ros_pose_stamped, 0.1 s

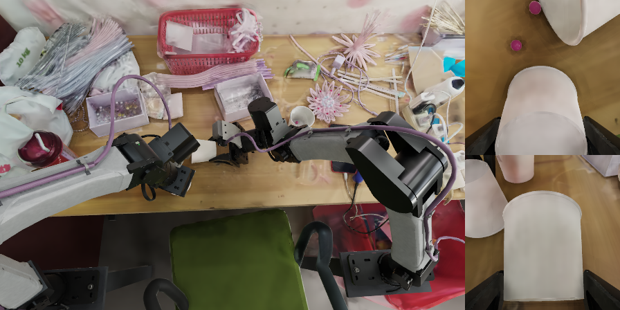R 324 20 33, -2 90 -44, 100 1 -3, 56. L 243 123 49, 14 -6 -99, -42 -91 0, 60. Camera 57 0 707, 35 -4 -94, -6 -100 3
right_pose: {position: {x: 0.3239, y: 0.0203, z: 0.0331}, orientation: {x: -0.604, y: -0.597, z: -0.364, w: 0.382}}
right_gripper: {position: 0.0559}
left_pose: {position: {x: 0.2427, y: 0.1230, z: 0.0489}, orientation: {x: 0.974, y: -0.213, z: 0.075, w: 0.016}}
left_gripper: {position: 0.0596}

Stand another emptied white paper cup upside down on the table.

right_pose: {position: {x: 0.3232, y: 0.0036, z: 0.0698}, orientation: {x: -0.657, y: -0.558, z: -0.338, w: 0.378}}
right_gripper: {position: 0.0507}
left_gripper: {position: 0.0506}
